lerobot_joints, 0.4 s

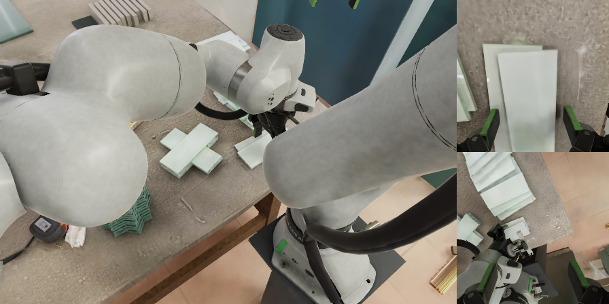R joints -13 -25 -30 -134 -5 107 -11, 299 -587 322, 2 16 -99, -44 -89 -15, 91. L joints -57 59 -20 -70 20 126 12, 251 -407 11, -1 0 -100, -100 -1 1, 84. Camera -122 -1 710, 48 -35 -80, -59 -81 1
{"right_j1.pos": -13.4, "right_j2.pos": -24.8, "right_j3.pos": -30.2, "right_j4.pos": -133.9, "right_j5.pos": -4.6, "right_j6.pos": 107.3, "right_j7.pos": -11.3, "right_grip.pos": 100, "left_j1.pos": -56.9, "left_j2.pos": 58.9, "left_j3.pos": -19.7, "left_j4.pos": -69.9, "left_j5.pos": 20.3, "left_j6.pos": 125.8, "left_j7.pos": 11.8, "left_grip.pos": 92}

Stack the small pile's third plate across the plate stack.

{"right_j1.pos": -13.4, "right_j2.pos": -24.8, "right_j3.pos": -30.2, "right_j4.pos": -133.9, "right_j5.pos": -4.6, "right_j6.pos": 107.3, "right_j7.pos": -11.3, "right_grip.pos": 100, "left_j1.pos": -56.9, "left_j2.pos": 58.4, "left_j3.pos": -19.6, "left_j4.pos": -70.4, "left_j5.pos": 20.3, "left_j6.pos": 125.4, "left_j7.pos": 11.7, "left_grip.pos": 87}
